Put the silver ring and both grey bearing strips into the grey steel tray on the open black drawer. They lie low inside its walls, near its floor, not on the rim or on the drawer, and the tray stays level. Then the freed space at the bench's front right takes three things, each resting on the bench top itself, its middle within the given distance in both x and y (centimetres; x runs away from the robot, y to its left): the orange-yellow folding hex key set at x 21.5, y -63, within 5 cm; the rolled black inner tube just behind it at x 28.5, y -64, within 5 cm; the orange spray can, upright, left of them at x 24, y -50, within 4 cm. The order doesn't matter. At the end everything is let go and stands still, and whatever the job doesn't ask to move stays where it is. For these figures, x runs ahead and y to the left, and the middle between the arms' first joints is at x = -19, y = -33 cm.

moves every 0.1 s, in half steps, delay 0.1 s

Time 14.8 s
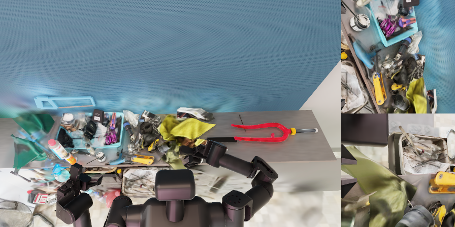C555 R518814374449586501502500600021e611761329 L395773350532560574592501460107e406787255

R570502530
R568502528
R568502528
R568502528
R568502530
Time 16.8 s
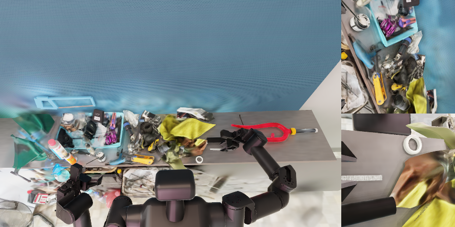C555 R580816400450587502504501600028e624750317 L395773350532560574592501460107e406787255

R511514507
R509516507
R510518505
R508516503
R506512500
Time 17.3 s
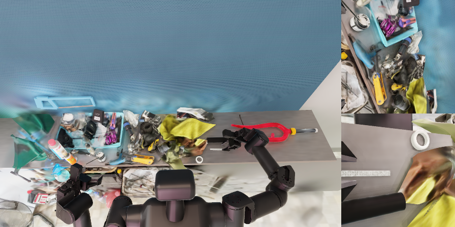C555 R584819402450587502504500600028e623751318 L395773350532560574592501460107e406787255

R504512500
R504514502
R504516500
R502514500
R500508500
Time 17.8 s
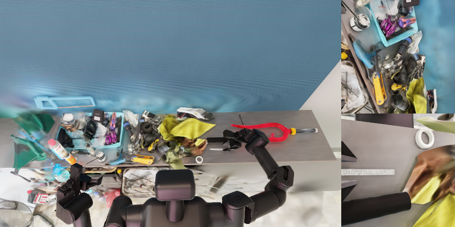C555 R585821403450587502504500600028e622752319 L395773350532560574592501460107e406787255

R498504500
hold
hold
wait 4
R502506500
R504510500
